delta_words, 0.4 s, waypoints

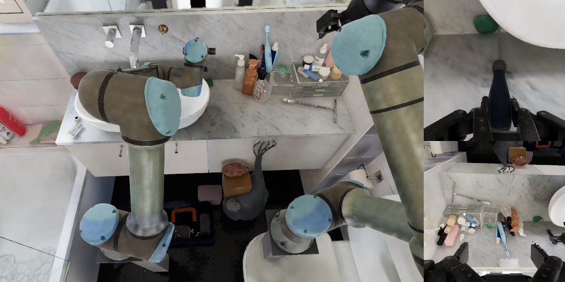R 318 429 584, -3 86 51, -100 -1 -5, 88. L -62 765 937, 0 63 77, -100 -2 2, 33. Camera 959, -1 85 52, 100 1 0

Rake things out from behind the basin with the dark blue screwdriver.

R right 0 L right 25 up 1 away 1 cw 1 tipright 2 close 33
